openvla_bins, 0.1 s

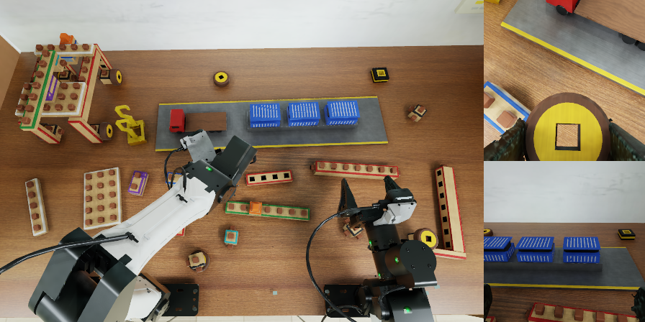R 271 48 629, -9 -89 44, 100 -7 6, 94. L -100 7 735, -33 -24 91, 87 -45 20, 51. Camera 785, -1 -36 -93

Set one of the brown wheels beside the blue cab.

128 128 128 128 128 128 255 130 135 134 129 129 130 25
